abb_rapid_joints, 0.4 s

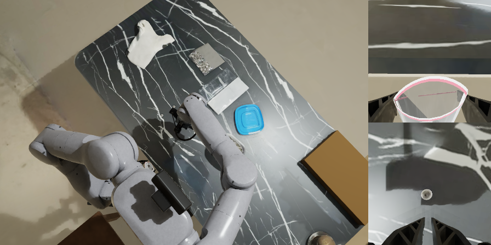R joints -20 -107 -17 -59 -13 -25 64, 274 218 34, -14 11 -98, -25 96 14, 6. L joints 138 -43 -32 -102 -13 -35 61, 53 175 -43, 82 0 -57, 0 -100 1, 53. Camera 76 -31 1351, 16 18 -97, 76 -65 0
T_ROB_R: MoveAbsJ [-19.7,-107.5,-16.6,-59.3,-13.2,-24.8,64.2], vmax, fine, tool0;
T_ROB_R: g_MoveTo 5.7;
T_ROB_L: MoveAbsJ [138.2,-43.1,-32.3,-102.1,-13.3,-34.7,60.5], vmax, fine, tool0;
T_ROB_L: g_MoveTo 52.5;

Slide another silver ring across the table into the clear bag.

T_ROB_R: MoveAbsJ [-21.0,-108.1,-17.7,-57.5,-14.4,-25.5,62.7], vmax, fine, tool0;
T_ROB_R: g_MoveTo 4.5;
T_ROB_L: g_MoveTo 42.4;
